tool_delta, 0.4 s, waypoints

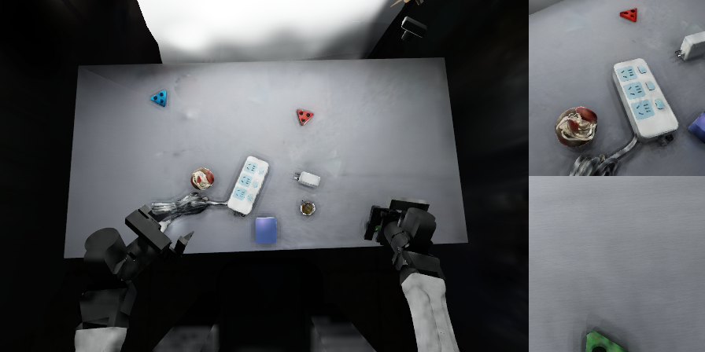R 337 889 -21, 7 88 47, 99 0 -13, 74. L -211 742 -9, 52 58 63, 77 0 -64, 74. Camera 910, 0 99 15, 100 0 0

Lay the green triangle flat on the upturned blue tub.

R508501505500501500500 L500500500500500500499
